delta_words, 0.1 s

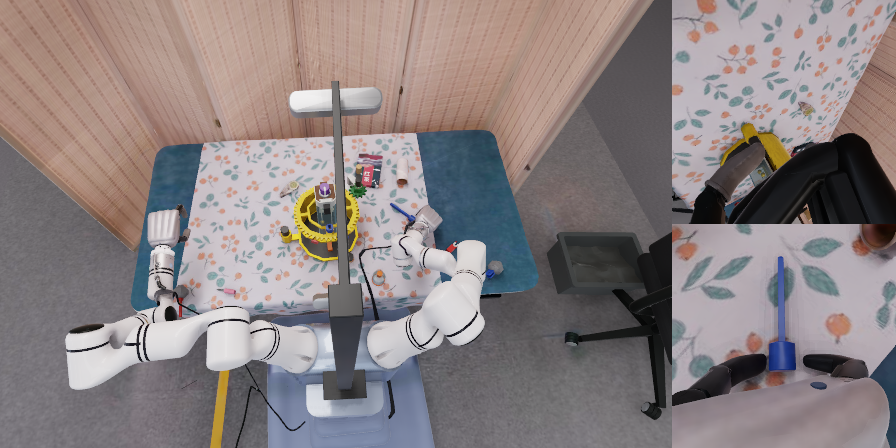R 267 1231 682, -42 80 43, 69 -2 72, 33, tips -8 96 122, -22 123 149, -26 82 95, -39 82 75, -57 86 66. L -459 986 538, 41 75 52, -16 -51 85, 32, tips 16 93 117, 38 127 140, 39 81 90, 54 82 79, 65 87 60. Camera 1245, -1 88 48, 100 2 0

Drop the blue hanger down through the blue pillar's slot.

R left 1 tipaway 0 open 1t500500500i500500500 L right 0 tipaway 0 open 5t500500499i500499500r500500500
